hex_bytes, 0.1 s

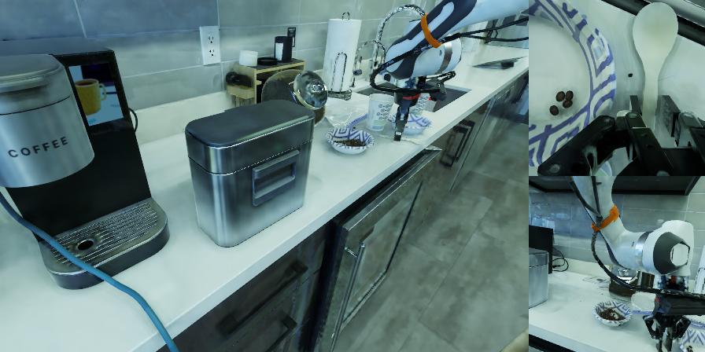R 460 387 866, 9 100 2, -42 5 -91, 26. Camera 401, 1 54 84, 100 -2 0

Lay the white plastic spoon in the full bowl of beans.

800800800800800800FFF
